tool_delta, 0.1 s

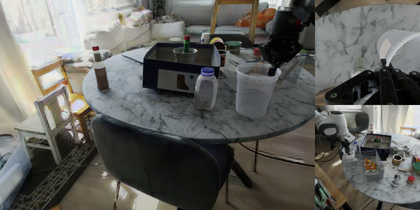R 329 226 550, -6 100 -4, -97 -7 -24, 3. Camera 358, -2 51 86, 100 3 0

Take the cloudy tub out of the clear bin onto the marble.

R497501512497498500537
